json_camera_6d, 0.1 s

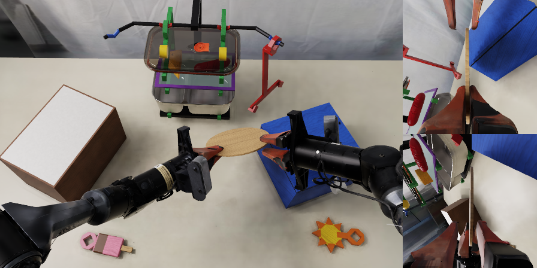R 140 23 730, -69 -15 71, 18 91 37, 25. L 34 38 761, 77 -37 52, 19 91 36, 4. Camera 849, 0 -50 -86
{"right": {"position": [0.140, 0.023, 0.730], "rotation": [0.702, -0.381, 0.601, 0.180, 0.912, 0.368], "gripper": 0.025}, "left": {"position": [0.034, 0.038, 0.761], "rotation": [0.604, 0.182, -0.776, 0.191, 0.912, 0.362], "gripper": 0.004}}

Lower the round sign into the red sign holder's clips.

{"right": {"position": [0.156, 0.030, 0.711], "rotation": [0.694, -0.395, 0.602, 0.195, 0.908, 0.371], "gripper": 0.026}, "left": {"position": [0.034, 0.038, 0.761], "rotation": [0.604, 0.182, -0.776, 0.191, 0.912, 0.362], "gripper": 0.000}}
